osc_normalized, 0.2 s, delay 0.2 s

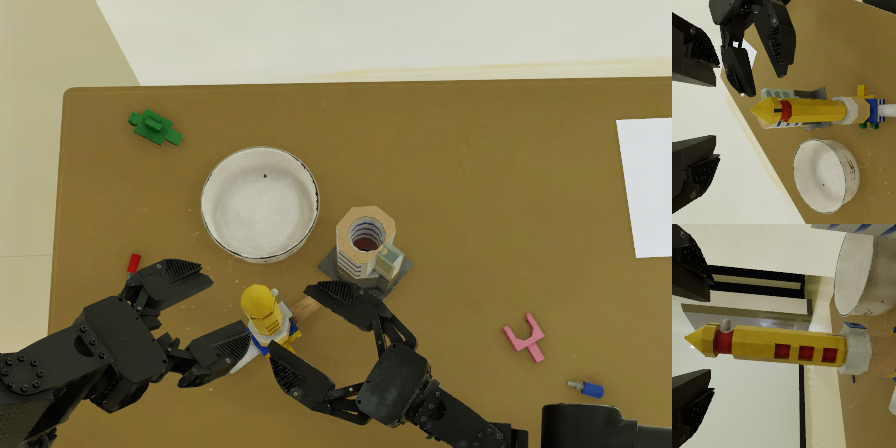R 305 19 248, 63 76 -17, -78 62 -9, 61. L 308 83 344, 38 -60 -70, 85 53 0, 46. Camera 154 -16 1156, 27 -3 -96, -10 -100 0

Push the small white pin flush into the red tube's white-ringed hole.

[-0.018, 0.007, 0.005, 0.088, -0.048, -0.163, -0.49, 0.000, 0.000, 0.000, 0.000, 0.000, 0.000, -0.14]
